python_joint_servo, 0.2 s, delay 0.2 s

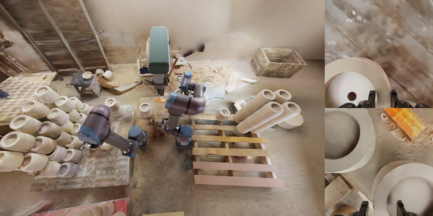R joints 71 -89 118 -119 -90 26, 470 -252 329, 0 0 -100, 71 71 0, 43. L joints 168 -72 137 -156 -90 34, -52 645 145, 0 1 -100, -71 71 0, 25. Camera -356 -5 1403, 52 -1 -86, 0 -100 0
right.servo_j([1.237, -1.550, 2.057, -2.075, -1.566, 0.460])
right.gripper.move(0.043)
left.servo_j([2.939, -1.251, 2.397, -2.715, -1.562, 0.599])
left.gripper.move(0.025)

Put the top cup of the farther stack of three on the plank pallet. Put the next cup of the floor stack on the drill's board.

right.servo_j([1.238, -1.565, 2.034, -2.033, -1.566, 0.460])
right.gripper.move(0.062)
left.servo_j([2.940, -1.237, 2.398, -2.727, -1.563, 0.599])
left.gripper.move(0.053)
